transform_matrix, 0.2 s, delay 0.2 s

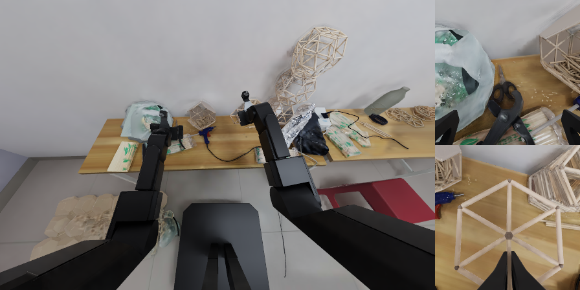R 645 -108 184, 53 16 -83, 33 -95 3, 4. L 617 268 157, 85 7 -51, 1 -99 -13, 99. Base. Camera 217 24 659, 50 0 -87, 0 -100 0
right matrix: 0.780 0.325 0.534 0.645 0.283 -0.945 0.162 -0.108 0.558 0.025 -0.830 0.184; gripper: 0.004
left matrix: 0.519 0.005 0.855 0.617 -0.106 -0.992 0.071 0.268 0.848 -0.127 -0.514 0.157; gripper: 0.099
base: 0.000 0.000 0.000

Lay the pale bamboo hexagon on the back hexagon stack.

right matrix: 0.811 0.131 0.570 0.685 0.111 -0.991 0.069 -0.140 0.574 0.007 -0.819 0.197; gripper: 0.000
